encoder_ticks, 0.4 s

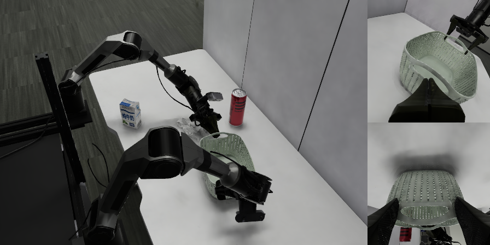R joints -16 117 -72 43 61 60, 383 -285 84, 14 60 -79, -98 22 0, 79. L joints -23 139 -90 -96 56 106, 428 -55 86, 10 -94 -32, -86 -25 45, 0. Camera 20 -824 912, 26 70 -67, 93 -36 0
1860,3382,1226,2538,2746,2736,79,1791,3624,1025,957,2688,3251,0

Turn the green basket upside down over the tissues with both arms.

1902,3298,1261,2603,2790,2677,79,1758,3544,1068,986,2716,3208,0
